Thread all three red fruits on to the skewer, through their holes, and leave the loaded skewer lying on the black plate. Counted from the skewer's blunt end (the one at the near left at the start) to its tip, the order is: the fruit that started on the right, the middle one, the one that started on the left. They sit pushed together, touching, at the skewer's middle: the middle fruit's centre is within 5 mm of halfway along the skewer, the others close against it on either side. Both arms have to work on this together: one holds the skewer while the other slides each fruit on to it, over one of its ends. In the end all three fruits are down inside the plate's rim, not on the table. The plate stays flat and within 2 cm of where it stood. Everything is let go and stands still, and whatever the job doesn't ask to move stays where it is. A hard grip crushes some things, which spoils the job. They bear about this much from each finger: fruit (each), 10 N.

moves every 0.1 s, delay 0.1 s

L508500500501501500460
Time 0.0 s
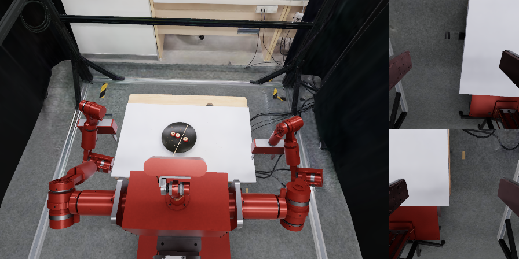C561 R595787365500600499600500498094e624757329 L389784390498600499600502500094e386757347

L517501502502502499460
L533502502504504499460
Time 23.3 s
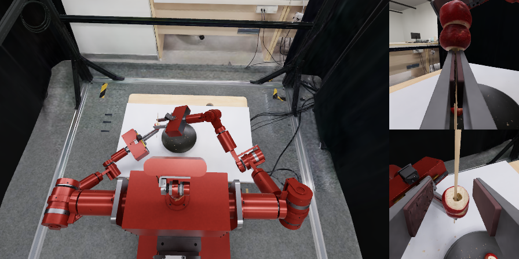C561 R457764404415550517526512596040e562752343 L457778403582484555556499417001e360770305

R527514498501502500500
R535524501502504499500
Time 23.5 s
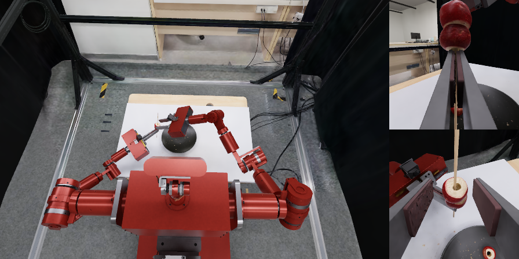C561 R461766403415550517526512596040e566755342 L457778403582484555556499417001e360770305

R530543514505508497500
R521558526507512497500
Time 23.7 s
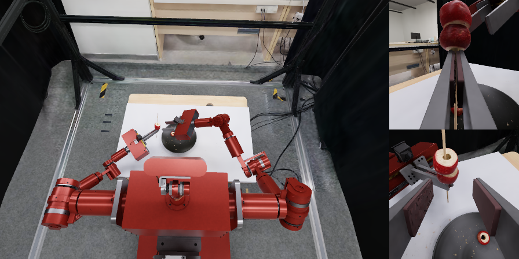C561 R468772405416550523531509595040e570760338 L457778403582484555556499417001e360770305

R512557523506510497500e509515483
R506551519504507498500e504508490
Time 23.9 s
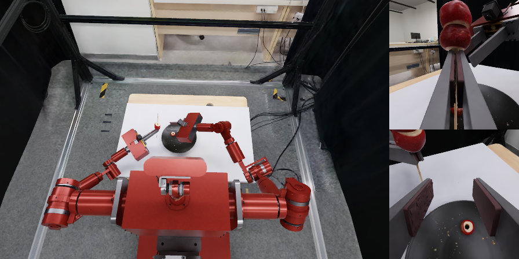C561 R472785410420550532539504592040e572764334 L457778403582484555556499417001e360770305

R500535512502504499500
R495520505
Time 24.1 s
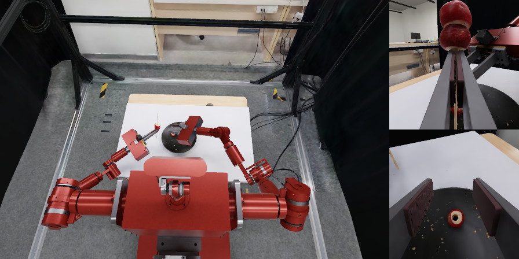C561 R474795414422551537543500590040e573765332 L457778403582484555556499417001e360770305

R496509501
R499502500
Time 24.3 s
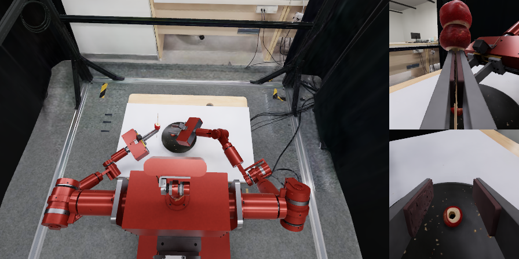C561 R473799415423551538544500590040e572765331 L457778403582484555556499417001e360770305

hold
hold
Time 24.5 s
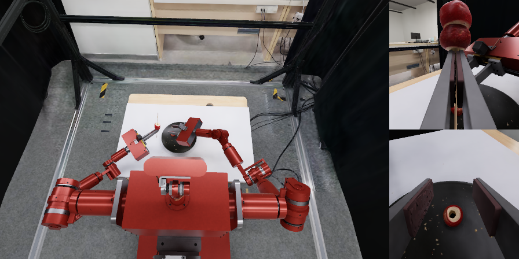C561 R473799415423551538544500590040e572765331 L457778403582484555556499417001e360770305

R501504499
R503510497
R504518497501500501500
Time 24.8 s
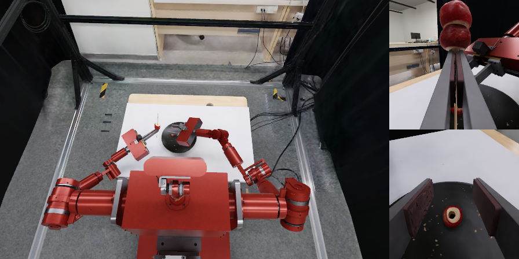C561 R473799415422551538544500590040e572765331 L457778403582484555556499417001e360770305

R504524497
R503521498
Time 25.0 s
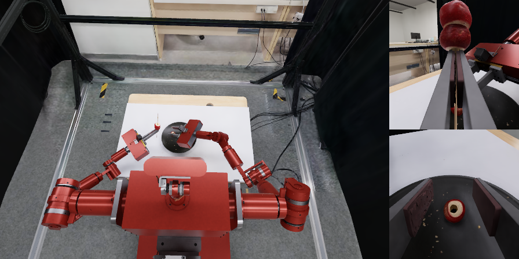C561 R473804414422550538544499590040e572767329 L457778403582484555556499417001e360770305

R500514499
R499507500
